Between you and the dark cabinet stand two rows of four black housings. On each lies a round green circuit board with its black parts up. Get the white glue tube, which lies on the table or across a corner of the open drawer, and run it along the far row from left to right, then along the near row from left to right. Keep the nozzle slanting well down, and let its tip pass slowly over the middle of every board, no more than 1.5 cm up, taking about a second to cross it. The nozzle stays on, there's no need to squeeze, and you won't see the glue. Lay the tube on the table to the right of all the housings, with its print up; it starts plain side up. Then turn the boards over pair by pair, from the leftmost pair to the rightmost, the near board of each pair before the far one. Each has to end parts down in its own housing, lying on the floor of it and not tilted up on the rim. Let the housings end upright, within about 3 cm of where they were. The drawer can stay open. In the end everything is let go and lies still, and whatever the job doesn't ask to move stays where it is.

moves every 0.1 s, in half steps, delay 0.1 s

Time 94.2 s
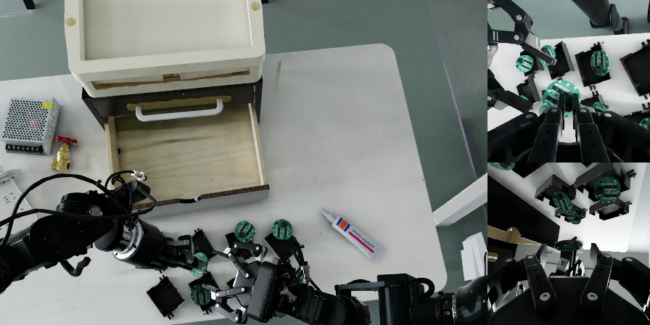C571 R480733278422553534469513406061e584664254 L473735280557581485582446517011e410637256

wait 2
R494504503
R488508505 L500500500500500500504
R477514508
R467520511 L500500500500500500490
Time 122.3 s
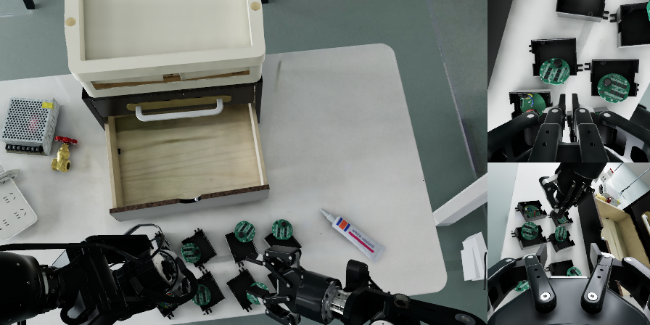C571 R498726275422553534500446584061e603667229 L469747276514597521446490584013e423635260

L539510443507486483509
L520514472505492490507
L507512485
L500506496e512498503
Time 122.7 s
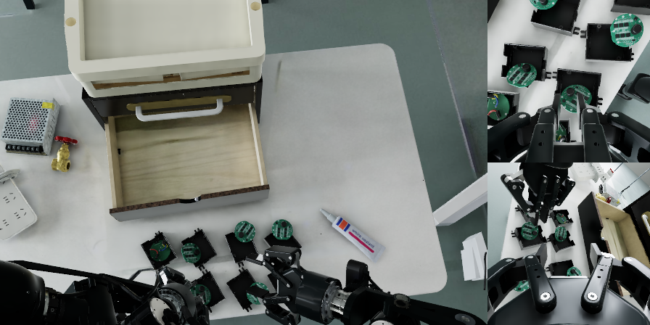C571 R498726275422553534500446584061e603667229 L474748268520595525440492580022e422640260

Le510494503
hold
hold
hold
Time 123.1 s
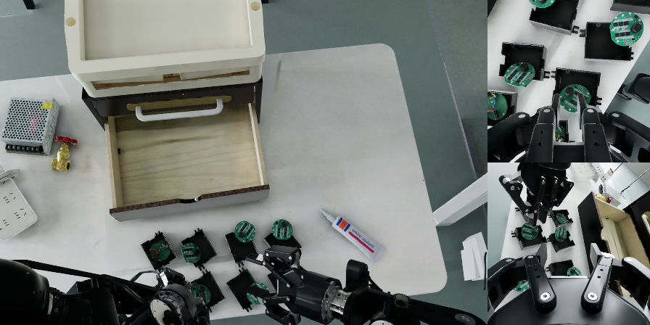C571 R498726275422553534500446584061e603667228 L474749268520595525440491580022e423640260

R500500500492506505500 L502506502
R500500500481512510500 L504512504
R500502500460526519500 L505526506
R498502500446536528500 L509536509
R498502498429546538500 L509538507
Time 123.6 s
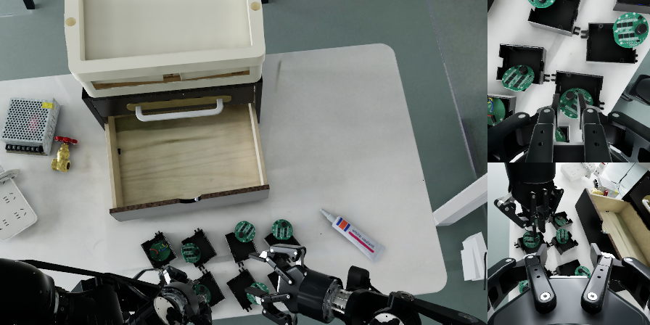C571 R498725276421551534522471593061e602669226 L475753270520595526440491580022e425643260

R498504496416552543500 L509534507
R498506496412554545500 L506524504
R496504496410552545500 L504514502
R498504496410550545500 L500506498
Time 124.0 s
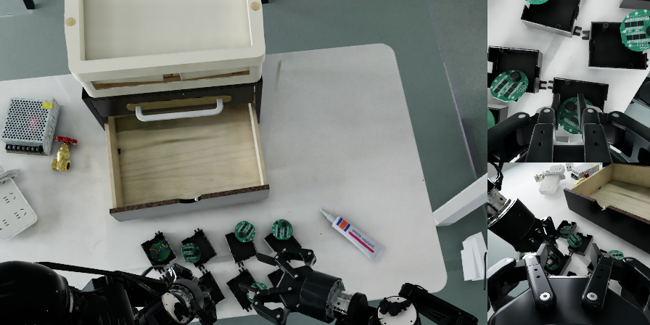C571 R498725276418547534554542573061e601674219 L477758271520595526440491580022e427647260

R498502496410550545500
R498504496408548545500 L498502498500500500484
R496504496408548545500 L498502500500500500484
R496504498412544541500 L498502500500500500491
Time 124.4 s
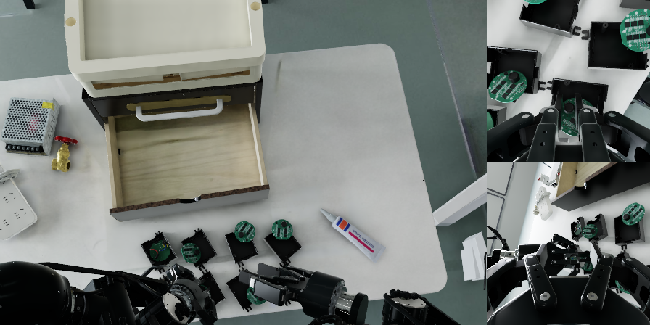C571 R499725276416542535547588507061e598679213 L477758271521594525440491580011e427648260

R496502496418538539500e489512489 Le488510497
R498502498439528529500e494506496 L498500500e486508497
R500504500458520519500 L498496500
R498502502479510510500 L498484500500502500490
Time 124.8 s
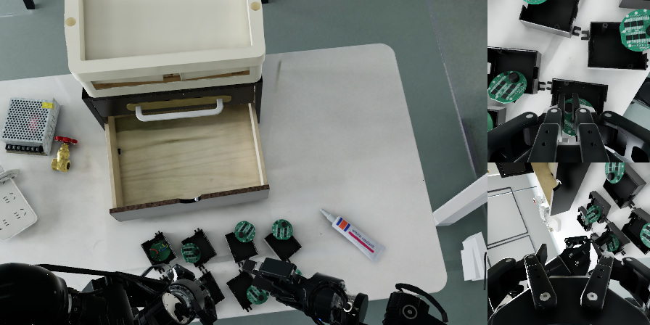C571 R498725275415539534523587457061e596681210 L477758271521594525440492580011e425647259

R498502500492504503500 L500472500
L503468506504520498504
L507468509508538497500
Re489510489 L503468510518564498490
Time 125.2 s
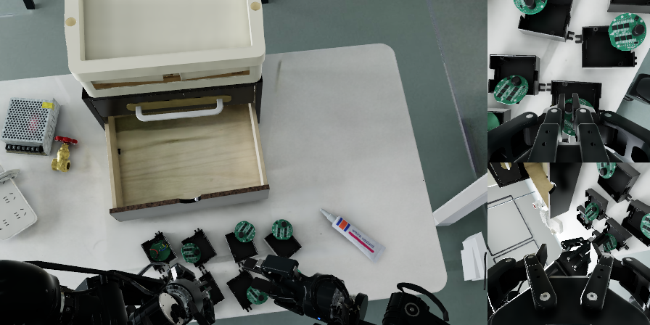C571 R498726275415540534521586453061e595682209 L477753271525594524452490587011e424643260

Re487512487 L505468510526584496490
R496500498 L505468512535594493504e474464496
L505466514541598491500e472470494
R492504505 L503464512547598492490
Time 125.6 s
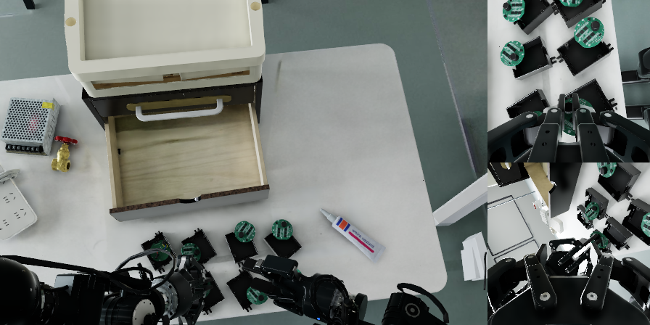C571 R498726275415539534521586453061e594683209 L480746272547586521515468594011e422635260

R483510509 L503464514553596490490
R469518511 L507464517559590489504
R459522515 L505466516563586487500
R453522516e451536510 L509468515563576485490e468516493
